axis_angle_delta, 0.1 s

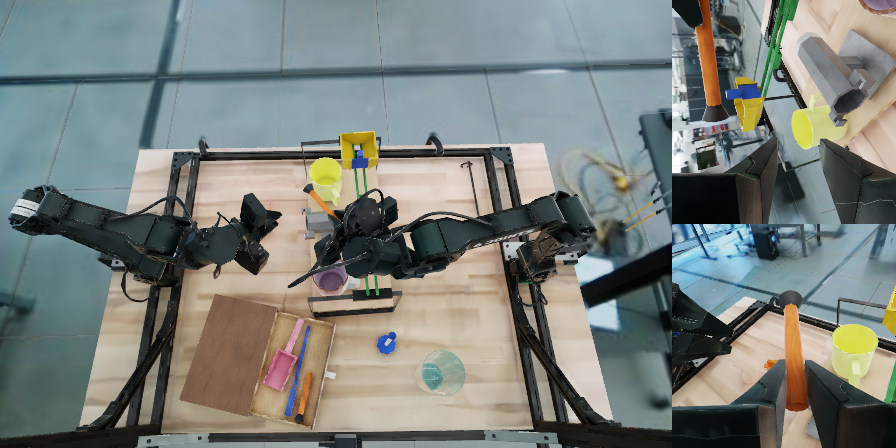R 32 16 305, 67 61 -41, 60 -78 -17, 12. L 49 145 260, 56 -71 -42, -25 34 -91, 28. Camera -304 5 1036, 40 1 -92, -1 -100 -2

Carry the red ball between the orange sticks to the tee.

right position: 0.0 -1.0 0.7; rotation: 0.01 0.33 -0.94 0.3; gripper: 0.0
left position: 0.0 0.0 0.0; gripper: 2.8
